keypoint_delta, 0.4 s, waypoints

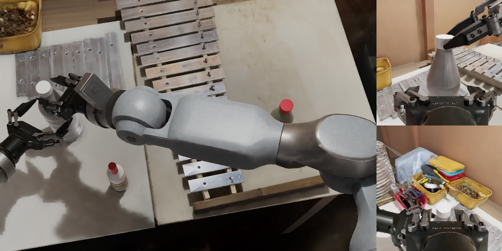R -306 907 447, -75 50 43, 49 -2 87, 49. L -315 1006 448, 43 38 82, 89 -1 -46, 101. Camera 1153, 0 93 37, 100 0 0

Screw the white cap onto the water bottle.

R522453488498499496503499504 L472468452496501502504500497
